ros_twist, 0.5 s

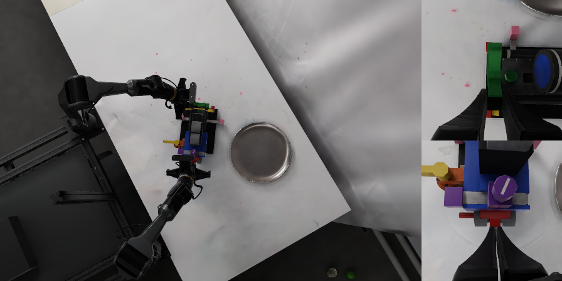R 303 -84 122, 34 39 -86, 84 -53 9, 0. L 420 137 117, 43 -28 -86, -56 -83 -2, 17. Camera 310 -223 1442, 8 14 -99, 88 -48 0

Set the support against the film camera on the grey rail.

right_twist: {linear: {x: 0.000, y: 0.000, z: 0.000}, angular: {x: 0.00, y: 0.00, z: 0.00}}
right_gripper: {position: 0.000}
left_twist: {linear: {x: -0.005, y: -0.008, z: 0.001}, angular: {x: 0.00, y: 0.00, z: 0.00}}
left_gripper: {position: 0.002}
